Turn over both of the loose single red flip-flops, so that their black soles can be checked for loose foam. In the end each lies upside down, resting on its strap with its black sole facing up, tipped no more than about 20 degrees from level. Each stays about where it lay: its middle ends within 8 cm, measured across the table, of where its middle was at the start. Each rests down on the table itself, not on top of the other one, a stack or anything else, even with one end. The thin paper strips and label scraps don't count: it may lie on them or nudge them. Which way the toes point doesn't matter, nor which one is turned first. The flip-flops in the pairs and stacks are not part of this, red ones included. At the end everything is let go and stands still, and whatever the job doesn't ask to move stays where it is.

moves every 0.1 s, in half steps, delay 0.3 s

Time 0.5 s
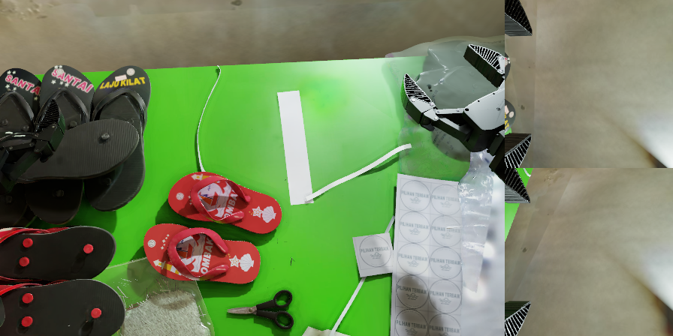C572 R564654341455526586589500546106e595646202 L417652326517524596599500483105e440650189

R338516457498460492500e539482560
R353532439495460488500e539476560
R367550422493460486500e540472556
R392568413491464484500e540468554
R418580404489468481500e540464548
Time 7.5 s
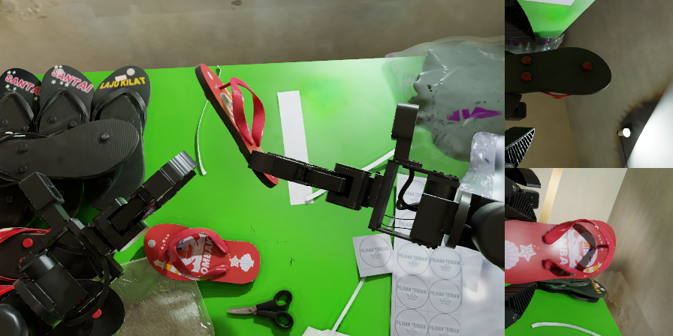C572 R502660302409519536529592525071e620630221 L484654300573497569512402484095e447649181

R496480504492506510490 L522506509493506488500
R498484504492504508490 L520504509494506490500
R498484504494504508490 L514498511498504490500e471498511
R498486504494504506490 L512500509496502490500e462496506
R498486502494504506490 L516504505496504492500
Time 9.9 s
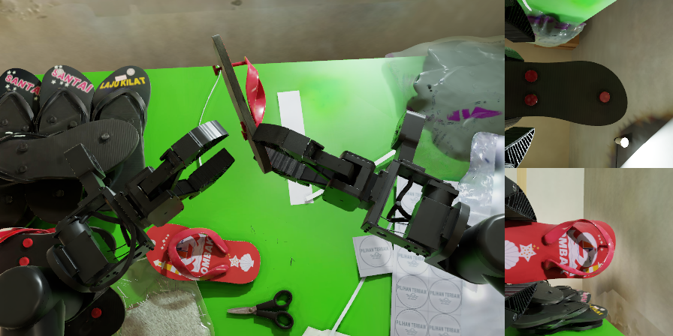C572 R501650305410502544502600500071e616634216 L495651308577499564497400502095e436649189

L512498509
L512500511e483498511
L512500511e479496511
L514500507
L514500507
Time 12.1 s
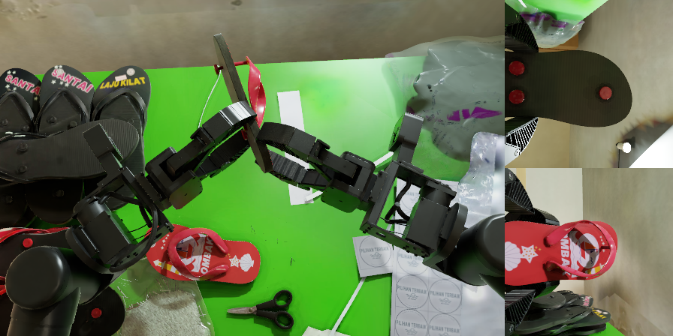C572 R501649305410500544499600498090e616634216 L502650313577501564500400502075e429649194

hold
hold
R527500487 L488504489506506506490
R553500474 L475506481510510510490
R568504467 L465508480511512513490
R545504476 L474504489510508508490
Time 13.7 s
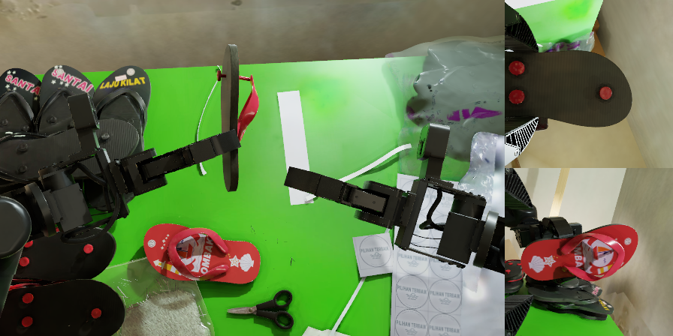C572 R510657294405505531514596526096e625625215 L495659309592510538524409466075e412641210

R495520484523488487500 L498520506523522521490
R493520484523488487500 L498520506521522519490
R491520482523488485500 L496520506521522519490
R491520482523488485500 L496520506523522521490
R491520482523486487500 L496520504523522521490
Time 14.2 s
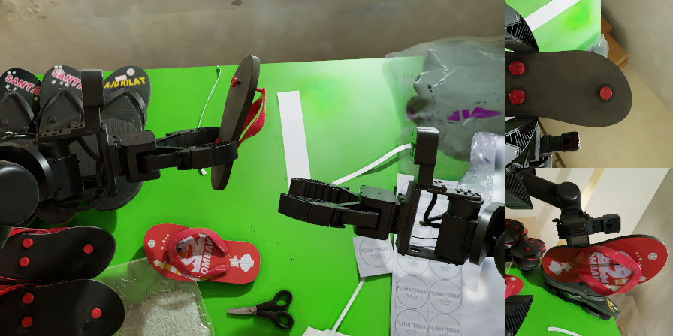C572 R509663289403513522522585547096e625624217 L494665309595522522530424443075e407635221

R491522482523486487500 L498520504523522521490
R491522482525488487500 L496522504521522521490
R491522482525488487500 L496520504521524519490
R489524479523488487500 L496520506523522521490
R489524481523486487500 L496522506523522521490
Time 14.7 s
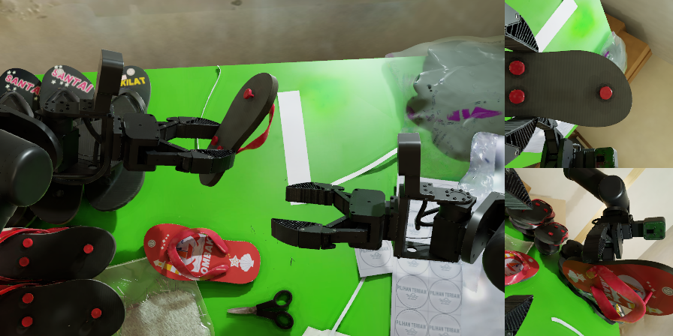C572 R507670284404522515526570567096e625624219 L493671310593537508530443423075e405631229

R487524479523486487500 L498520504523524519490
R487524481523488487500 L496520504523522521490
R485524479523488487500 L496522504521522521490
R485524481523488487500 L498520504521524519490
R483524481523488487500 L498528504523522519490
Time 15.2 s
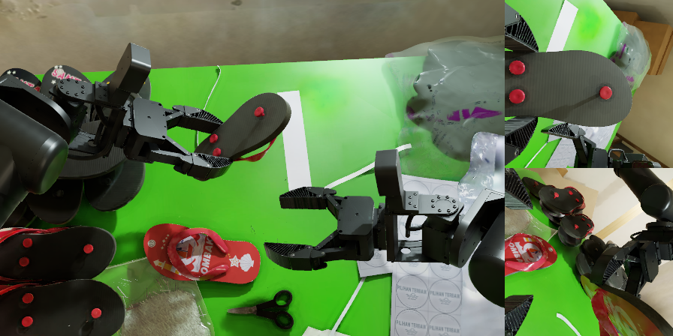C572 R505678280406533509526550583096e624625220 L491677311585553499521466408075e405627236

R483526481523486487500 L498536504523522521490
R481528479523486487500 L498546500521522521490
R481528481523488487500 L498550502521522519490
R483526479521488489500 L496558498519522519490e516512505
R485522483518490491500 L498554498517518515490e518514503
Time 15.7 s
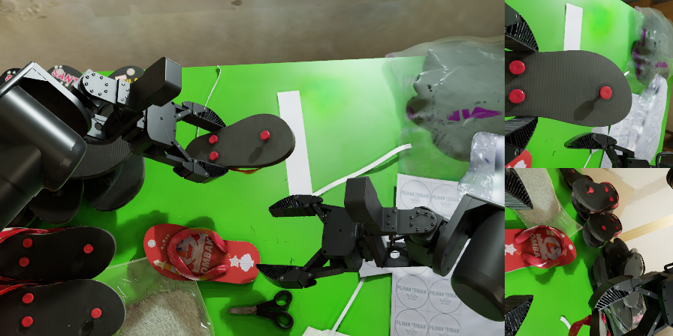C572 R502686275410544507521527594096e623627221 L489685312573569496505488401075e406625240

R487518487514492493500 L502546496514514511490
R486512489510494494500 L498540498510510510490
R490510492508496494500 L500530500508508508490
R492506494508496496500 L500522502508506506490
R492504496506496498500 L502518502506506504490
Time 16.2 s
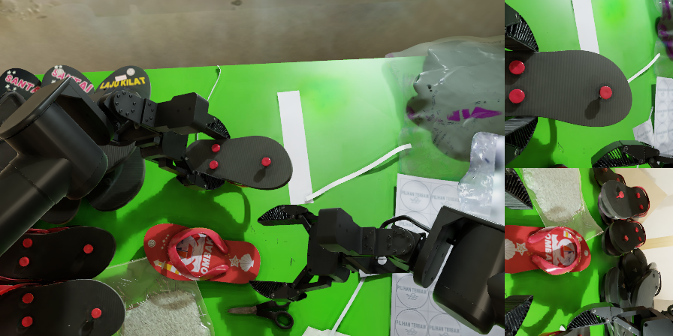C572 R499693271414551507514510599096e621629222 L488698312561579497490504401075e408626242

R492504496504498498500 L502516500504506504490
R494504496504498498500 L500514502504504504490
R496506496506498498500 L500512502504504502490
R494504498506498498500 L502512502506504502490
R494502498 L502510502504502502490
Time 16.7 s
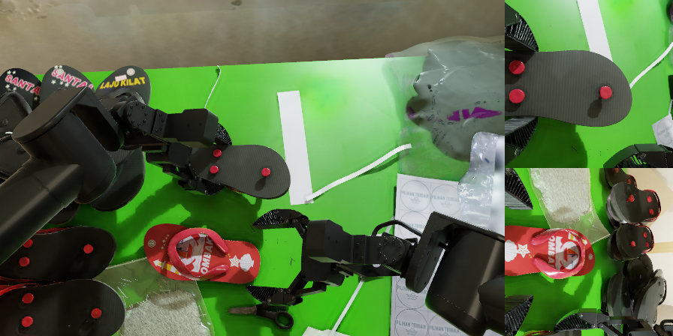C572 R498695270416554507511504599096e620629223 L488704312557582497484508402075e410627242

L502504500
hold
hold
hold
hold
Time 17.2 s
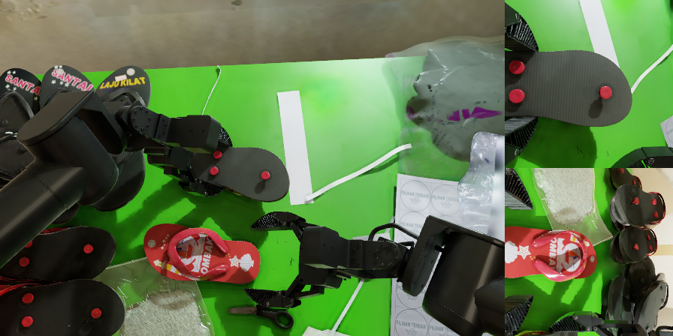C572 R497696269417555507510501600096e619630223 L488706312555583498482510402075e410627243

hold
R492516500 L502500500500500500522
R484534501500498498500 L502500500500500500522
R484536499 L494470502500500500518
R486528501 L486442501500500500508
R488526499 L486430505
R492518498 L492452506
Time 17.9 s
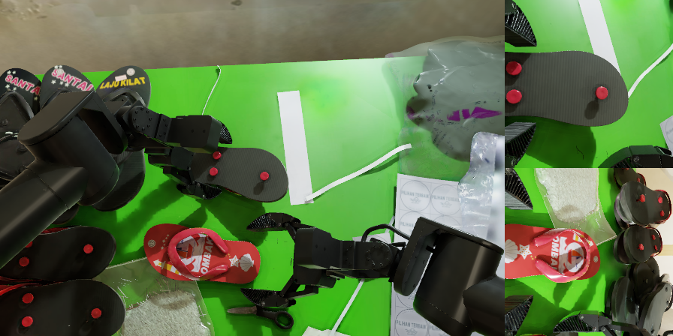C572 R495700269417555508509500600096e617632223 L488705311555583498482510402091e410627243

R494514498 L494462504
R494512500 L492462500
R494512500 L492462504
R494510500 L494470504
R496508500 L496476502
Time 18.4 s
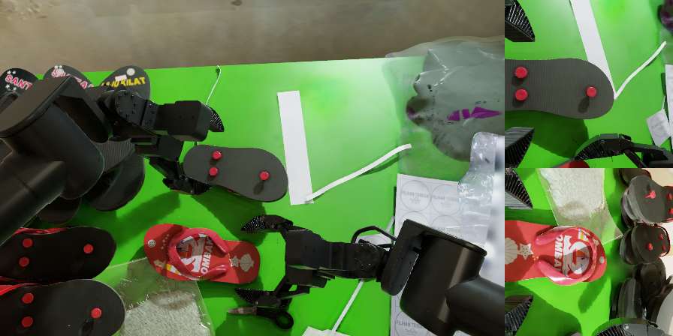C572 R493705269417556507509500600096e613635223 L485694312555583498481510402096e406623242

R496506498 L496480502
R496506500 L496480502
R496506500 L496482502
R498506500 L498482502
R498504498 L498482500
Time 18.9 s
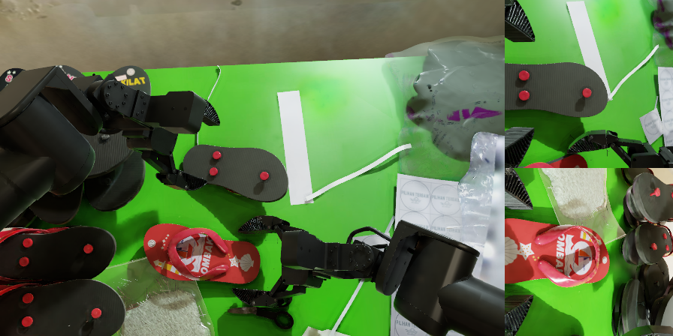C572 R492707269417556507509501600096e612637224 L484688312555583498481510402096e403621242

R498502498500500500460 L498488502
R498500498500500500460 L498494502
R500500500500500500466
R500502500500500500484
R500500500500500500484
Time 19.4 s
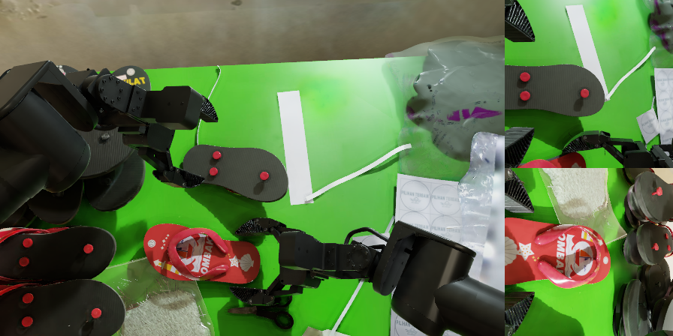C572 R491708269417556507509500600081e611637224 L484685312555583498481510402096e402620242

R500500500500500500484
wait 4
R520476501494504506490 L486488499494496496500
R538454502487510511490 L472476499488490491500
R550444504487512511490 L464472504486484489500
R532464501492506508490 L476486503490490494500
R528462503490508510490 L474484503488490493500
R534446506483512515490 L468474499483486487500
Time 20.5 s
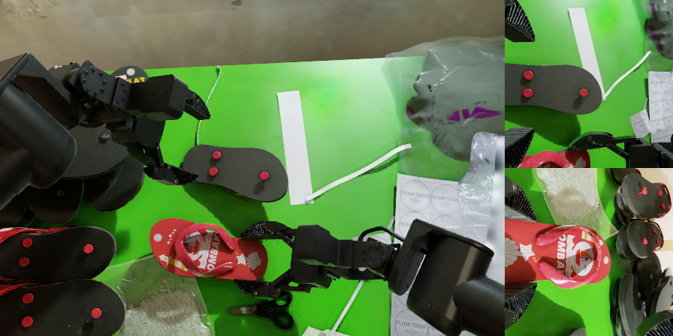C572 R496702270415552508513507599072e616634222 L480680312559580496486506401096e401619241

R536450508485512513490 L462474504484484489500
R529452513483514515490 L462474502483482487500
R523448515477518521490 L464468500477480483500
R513454525477518521490 L460470502475478485500
R503464524477518521490 L468470503477478485500
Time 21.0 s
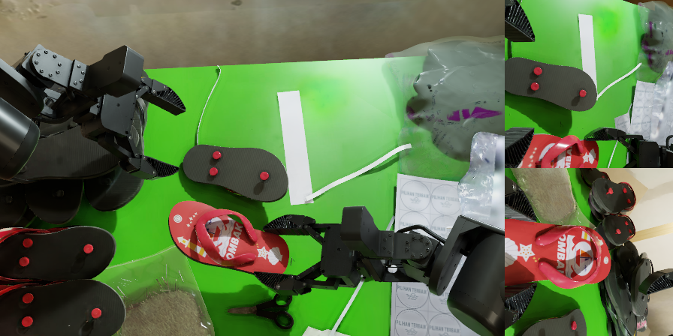C572 R503691271410543510521522595072e623626219 L473674312567574493497493400096e397616238

R497466528475518523490 L474472501477476483500
R493470528475518523490 L478474499475476483500
R493470532477520521490 L484476499475478483500
R493468530475520521490 L488476501477478483500
R493468530475518521490 L492480500477478483500
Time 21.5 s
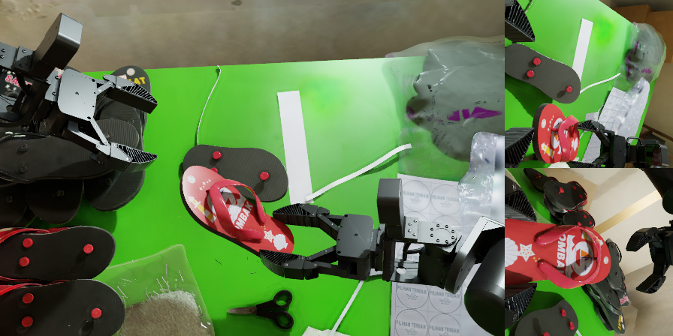C572 R505680277405527518529547583072e625624216 L466665312580560493514470405096e395615235

R493470530475518521490 L496482498475478483500
R495470530475520523490 L502486498475478483500e505518486
R495470530475520523490 L506486498477478483500e507522486
R493472530475520521490 L512486497477478481500
R493468530475518521490 L514488497475478481500
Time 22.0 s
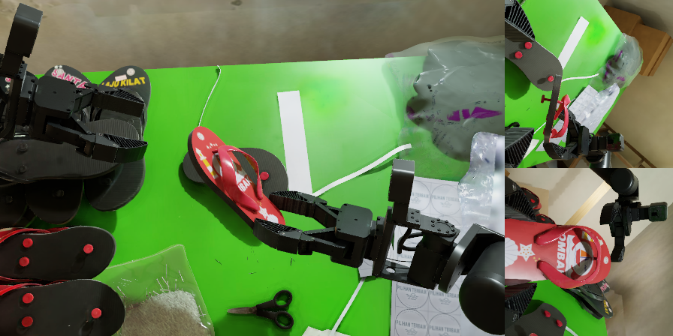C572 R503671285405514529530571564072e622628214 L464658311589545497524447419096e394615233

R491466528477518523490 L520490497475478481500
R493466528477518523490 L524492497475478483500
R493466528475520523490 L526494495475480483500
R493466530475520523490 L530492493477480481500
R491464528475518523490 L532494493475478481500
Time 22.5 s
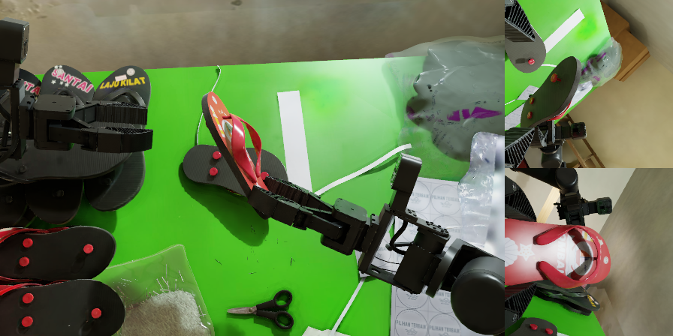C572 R501664293410504543523588540072e618632210 L468654311595530508528426438096e396621229

R493466528477518523490 L532496493475478481500
R493464530477520523490 L532494493477480481500
R493466530475520523490 L532496493475480481500
R493462528475518525490 L532496493475478481500
R495466526477518523490 L530496493477480483500
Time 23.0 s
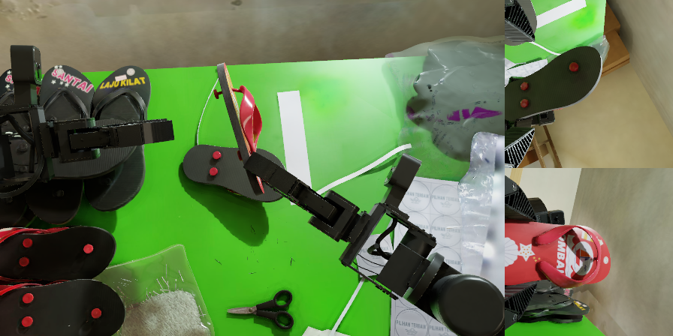C572 R499656300419499558509598515072e611637205 L477652310596517521524411462096e402630223

R497478516487512513490 L518500495486488489500e509514470
R498490506496504506490 L518500497486488489500e507510470
L522502493482486489500
L525504489484488489500
L512502495492494494500
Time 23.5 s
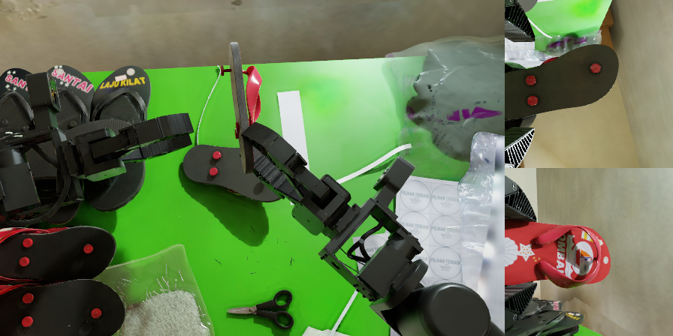C572 R498650306428497569494600498072e604641200 L483650310593509535516403482096e408638215

L510502496492496494500
L512500499490492494500
L516502495488490493500
L516500495488492491500
L514500497490492492500
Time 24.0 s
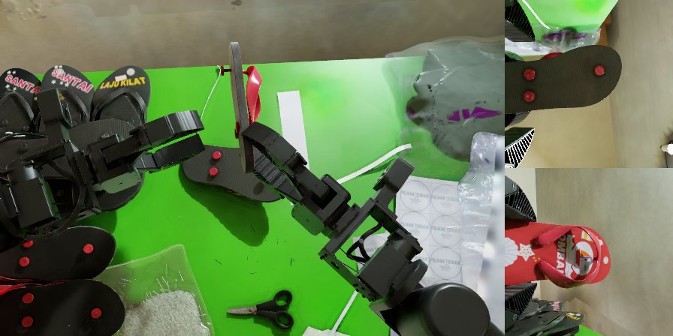C572 R498650306428497569494600497072e603641200 L487649309591506542509401493096e411640209

L510502496494496496500
L504502496
hold
hold
L502504498
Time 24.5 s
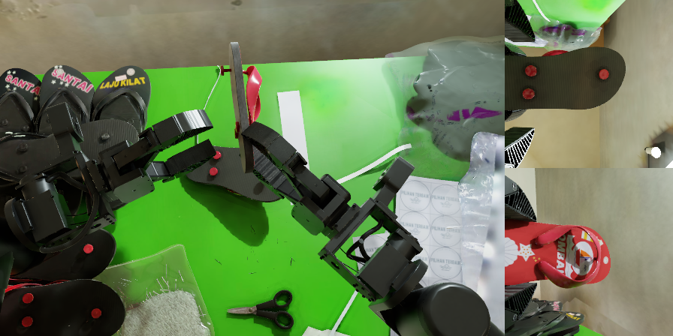C572 R498650306428497569494600497072e603641200 L490649308588504547504400501096e414643204

L502504498
L518504507
L531506513
L535504516498502500500
L520502509
L516500507
L518502509
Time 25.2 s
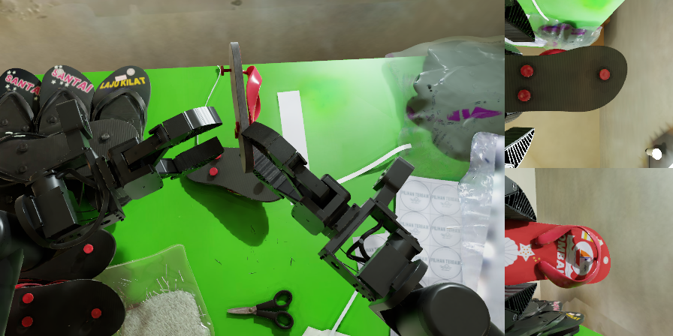C572 R498650306428497569494600497072e603641200 L494650310588505547504400501096e416644205

L520504507
L516504507
L514504507498500500500
L514502507
L516502507
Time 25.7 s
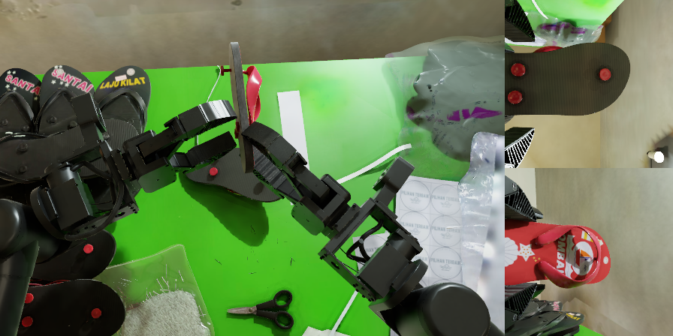C572 R498650306428497569494600497072e603641200 L498650312589505546504400502096e419645208

L512502505
L504502500498500500460
L502502500498500500460
L502500500500500500465
L502500498500500500481
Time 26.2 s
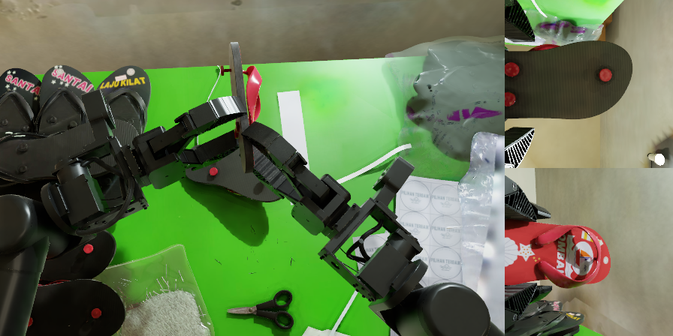C572 R498650306428497569494600497072e603641200 L501650313589505546505400503093e420646210

L502500498500500500480
L502500500500500500480
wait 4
R500500498500500500524
R500500498500500500524
R500500500500500500520
R502500500500500500509
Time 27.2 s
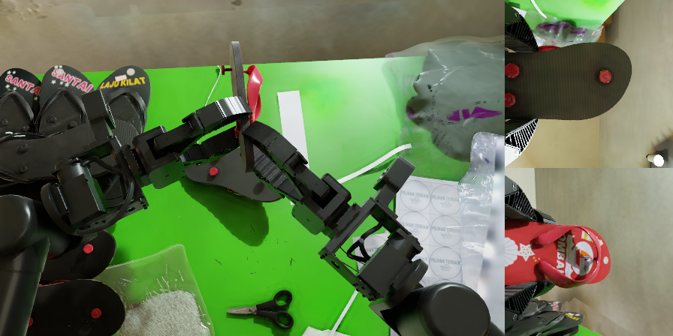C572 R498650307428497569494600497073e603641200 L501650313588506546505400503076e420646210

hold
hold
hold
hold
R525502483 L482502489506506504490
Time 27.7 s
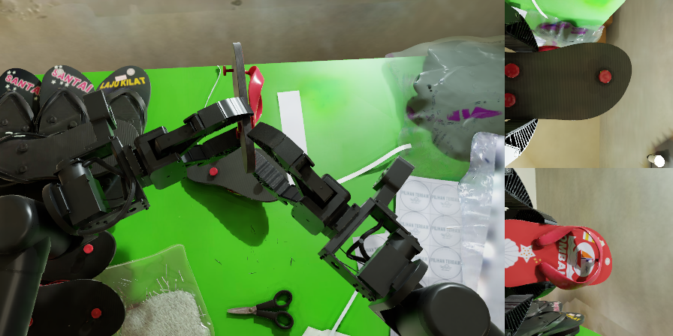C572 R498649306428497569494600497095e604640200 L501651313589506546505400503076e420645210

R548502466 L469506479514512507490
R558508457 L457508480516514509490
R539506470 L471506487508510506490
R545506478 L484508493510510506490
R561500481 L493512488514514507490
R571506477 L490514490516516509490
R547506484 L494510492510510506490
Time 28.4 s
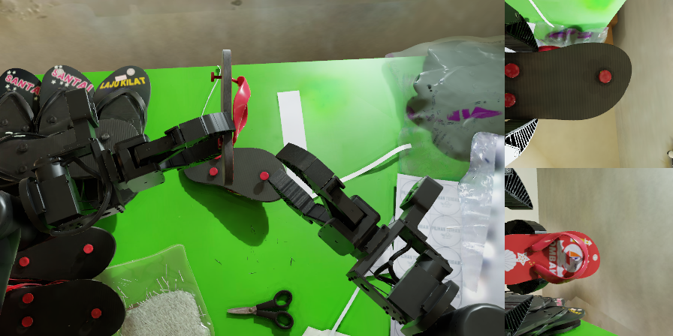C572 R508650299428497569493600497095e613632194 L495652309592506538510401493076e414642212

R547506488 L494510494510510506490
R561500489 L497514488514514507490
R573504487 L494514490516516509490
R546506490 L498510492510512506490
R518508495 L496514490516516509490
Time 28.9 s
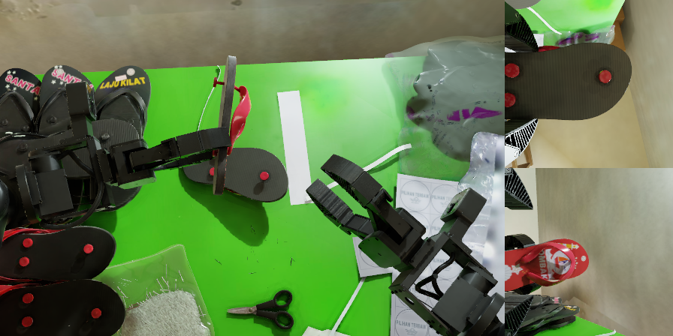C572 R523649295428496569493600498095e623621192 L493655306596508528514403479076e412640217

R504504498 L495522482524524511490
L493522482525526515490
L495522480525526515490
L495522478525526515490
L495524478525526515490
